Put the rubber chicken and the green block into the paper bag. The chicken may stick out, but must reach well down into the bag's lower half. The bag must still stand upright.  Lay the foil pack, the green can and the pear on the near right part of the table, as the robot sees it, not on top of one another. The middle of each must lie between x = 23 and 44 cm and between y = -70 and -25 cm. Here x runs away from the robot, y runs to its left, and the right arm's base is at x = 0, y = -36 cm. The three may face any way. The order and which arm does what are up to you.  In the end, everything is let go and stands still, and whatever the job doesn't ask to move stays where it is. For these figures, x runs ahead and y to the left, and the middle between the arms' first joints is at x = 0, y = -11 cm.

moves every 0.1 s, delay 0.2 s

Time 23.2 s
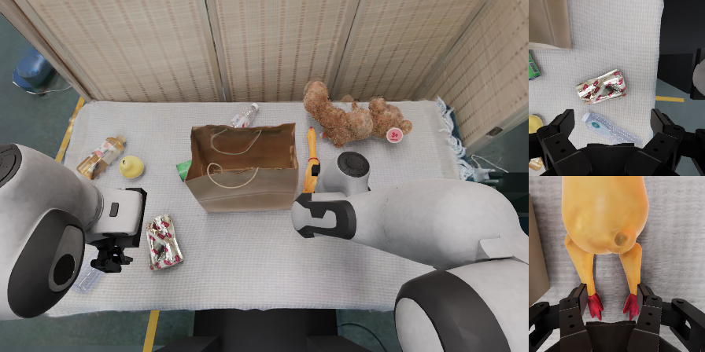C567 R539721314493600499600507497052e556570242 L431648280500600500501500400085e433563161

R511400454481504514490
R511393468477505518490
R507391482474507522490
R504394494472507524490
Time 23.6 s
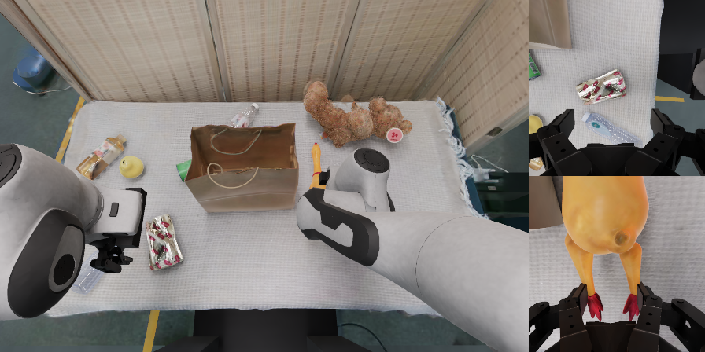C567 R539701296486597482599513490052e556560224 L431648280500600500501500400085e433563161

R501399504471508525490
R498403510471509526490
R496407517474512525490
R495409523477516523490
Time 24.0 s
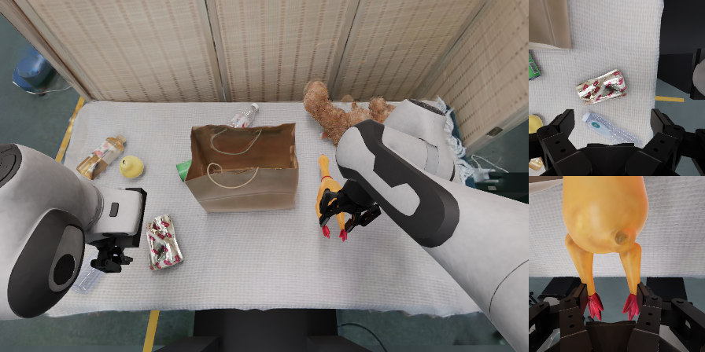C567 R540669290465582456593527475052e558557214 L431648280500600500501500400085e433563161

R494409528481519521490
R494408531483521519490
R495406532485522518490
R495404533485522518490
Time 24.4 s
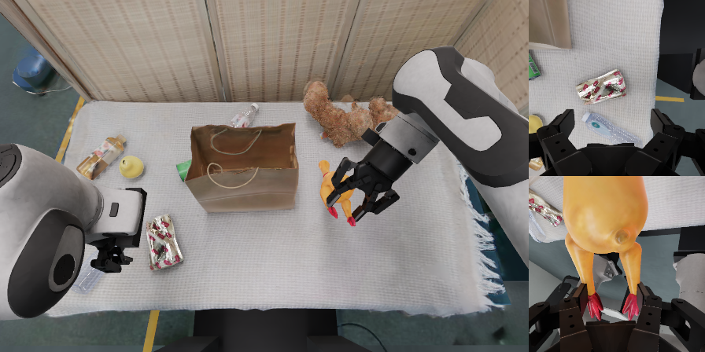C567 R538643293441560446580536453051e562559220 L431648280500600500501500400085e433563161

R494404534486522518490
R493405534486522517490
R489408536486522517490
R486409537486522517490
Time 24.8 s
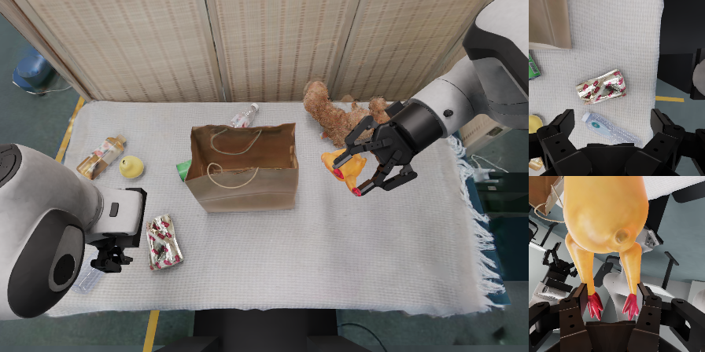C567 R534615300421540453561538430051e564559221 L431648280500600500501500400085e433563161

R478413540485524516490
R471417541485526515490
R460427544484532512490
R450435547483536509490
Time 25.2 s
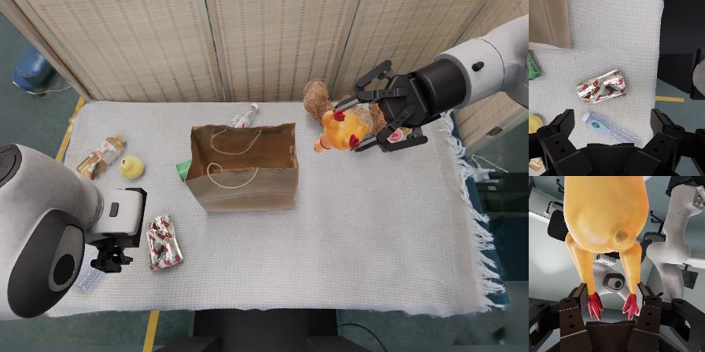C567 R528590311407518467538531413051e565559220 L431648280500600500501500400085e433563161

R439451545481539507490
R433463542480540506490
R444477532483534505490
R459486523487528505490
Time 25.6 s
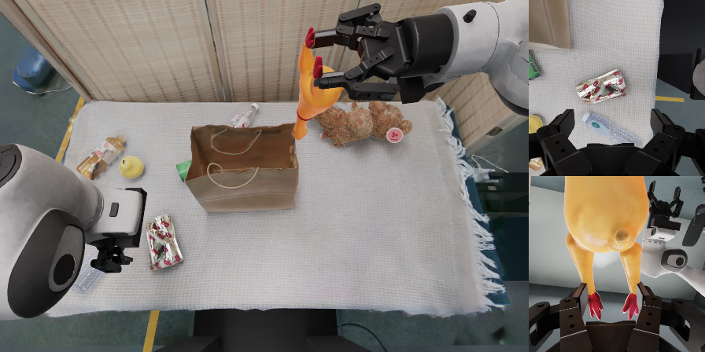C567 R512573327400507496505515401051e561557213 L431648280500600500501500400085e433563161

R483492513492519504490
R501495508497513503490
R511496506500509502490
R513495506501508502490
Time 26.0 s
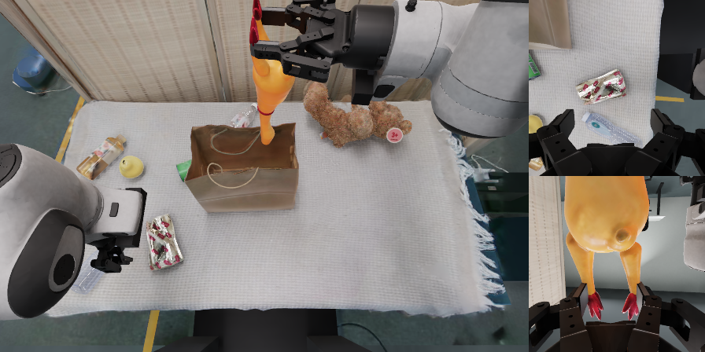C567 R496569333401505516484500401051e556556203 L431648280500600500501500400085e433563161

R512493505502507502490
R511492504502506502490
R510492502502505501490
R507495500502503500490
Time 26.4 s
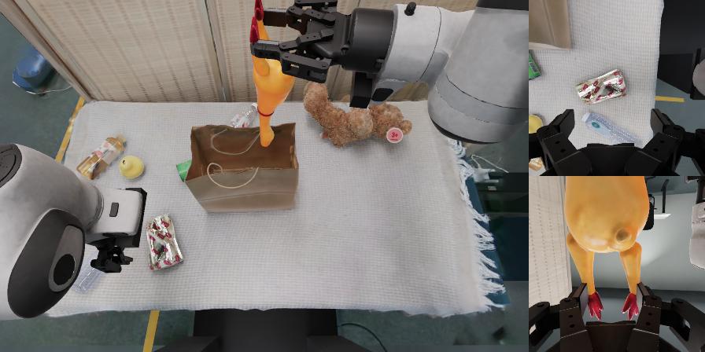C567 R497570334402504520480499402051e555555202 L431648280500600500501500400085e433563161

R503498499
hold
R499502500
R499502502
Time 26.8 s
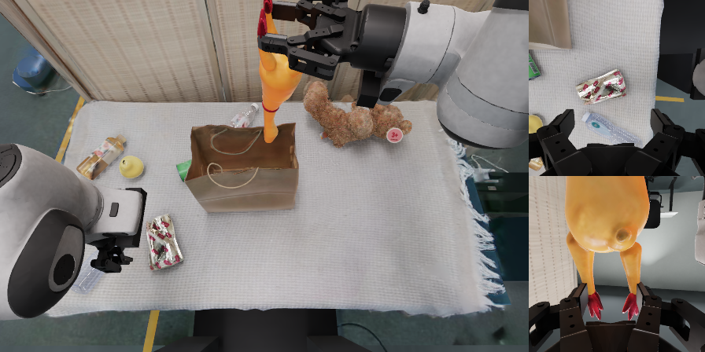C567 R499568334403504524476500403051e555555200 L431648280500600500501500400085e433563161

R499501502
R499500502
R499500502
R499500502
R499500502
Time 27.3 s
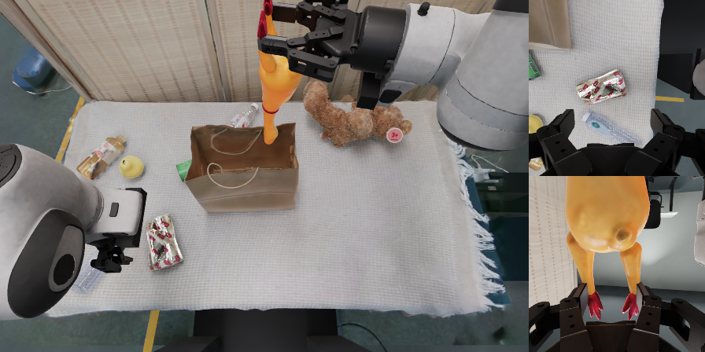C567 R499568334403504524476500403051e555555199 L431648280500600500501500400085e433563161

R499500502
R499500502
R499511502500500501490
R499521502
R499546501498500503490
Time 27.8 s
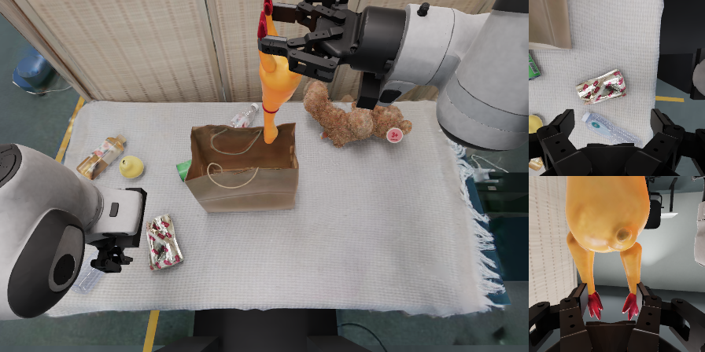C567 R499568334403504524476500403051e555555200 L431648280500600500501500400085e433563161

R500568500497500504490
R500584498497500505490
R501592497497499506490
R502592496497499507490
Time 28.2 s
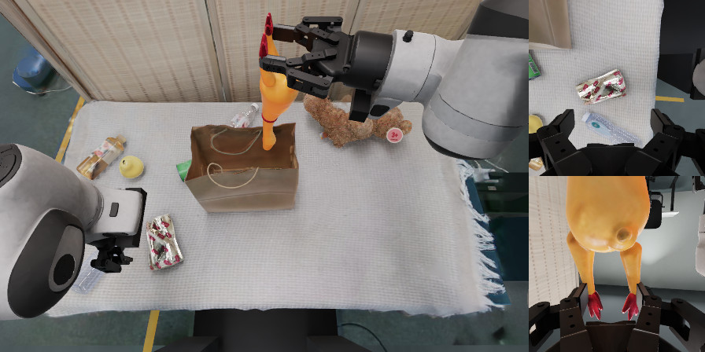C567 R500581335403502525475499403051e556556203 L431648280500600500501500400085e433563161

R503589495497499509490
R505585495498499511490
R507583496498499512490
R507576497499499512490
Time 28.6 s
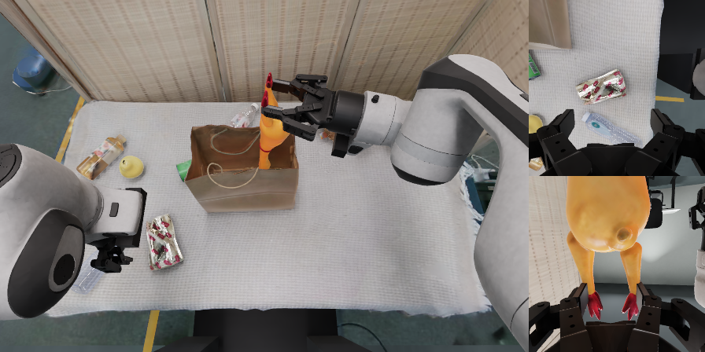C567 R500609335403498525475494403051e558557213 L431648280500600500501500400085e433563161

R507570499499499512490
R506555500500499511490
R506543500500499509490
R505527501500499507490
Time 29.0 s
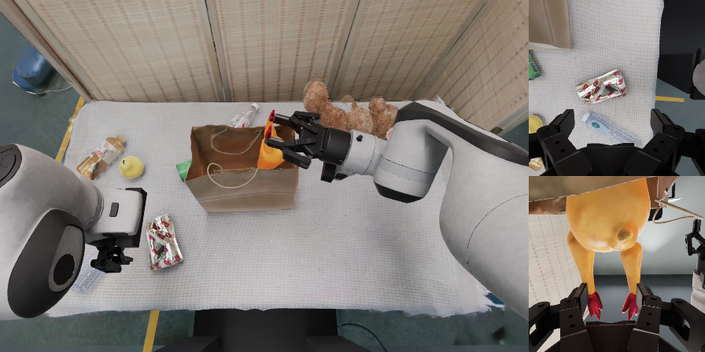C567 R502634334404490526475490404051e561561227 L431648280500600500501500400085e433563161

R505514501501499506490
R504502502501499505490
R503495502501499504490
R503493502501499503490
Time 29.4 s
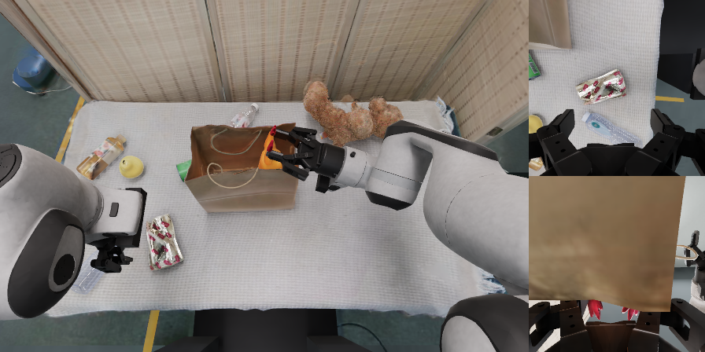C567 R502646334405485526475488404051e563566237 L431648280500600500501500400085e433563161

R503493501
R503493500
R503494500
R503495500
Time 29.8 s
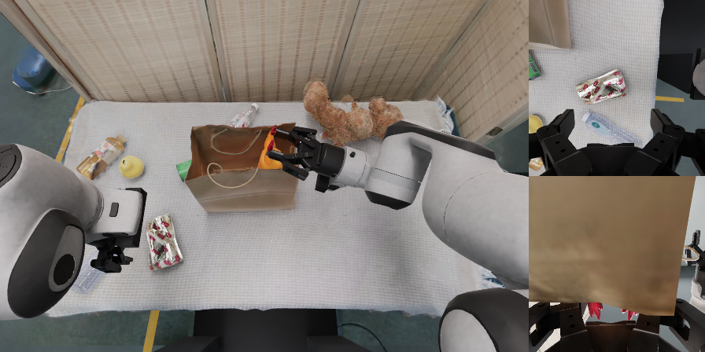C567 R502646335405484526476488404051e563566238 L431648280500600500501500400085e433563161

R502497500
hold
hold
hold
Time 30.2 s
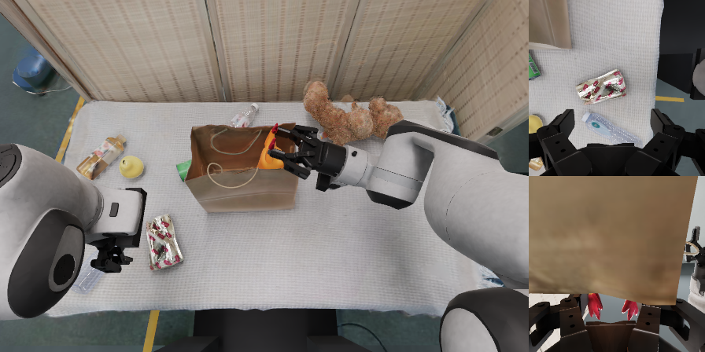C567 R503644335405482526476488404051e563567238 L431648280500600500501500400085e433563161

R499500499500499500534
R499500499500499500534
R500500499500499499534
R500500499500499499526
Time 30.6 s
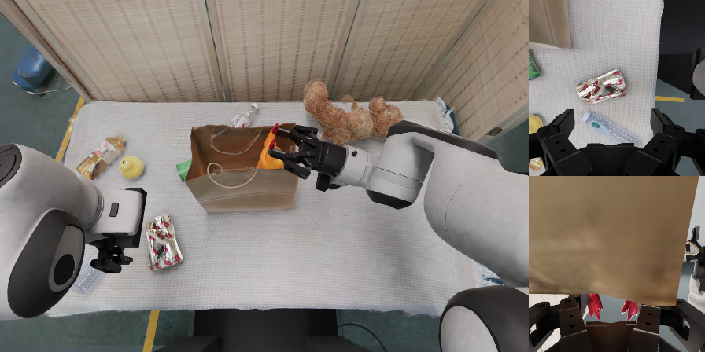C567 R503644335405481526476488404055e564567238 L431648280500600500501500400085e433563161

R500501499499499499517
R500502499499499499508
R500502499
hold
